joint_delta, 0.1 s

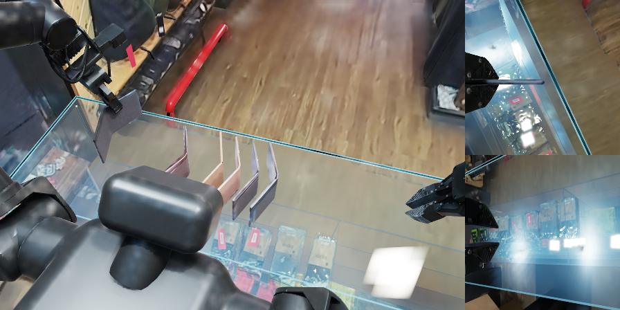R joints 0 -130 14 -95 117 15 -74, 384 -402 173, -1 44 -90, -100 -2 0, 19. L joints 11 142 3 -100 122 51 -16, 447 390 123, 23 -8 -97, -35 -94 0, 5. Camera -121 -193 852, 57 23 -78, 38 -93 0

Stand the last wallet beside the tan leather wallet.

R500500500500500500500501 L464479544449292471313495
